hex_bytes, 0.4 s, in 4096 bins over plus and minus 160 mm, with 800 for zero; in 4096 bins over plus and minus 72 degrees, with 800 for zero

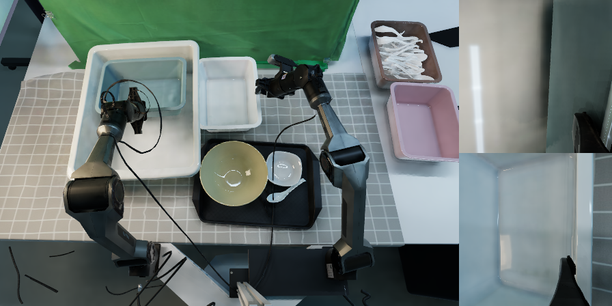R 126 814 562, -44 84 32, 89 45 5, 45. L -291 817 487, -4 85 53, -6 -53 85, 10. Camera 943, 1 93 38, 100 -1 0

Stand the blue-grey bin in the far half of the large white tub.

8018048898008008008E77FE8728437E28117FFFFF
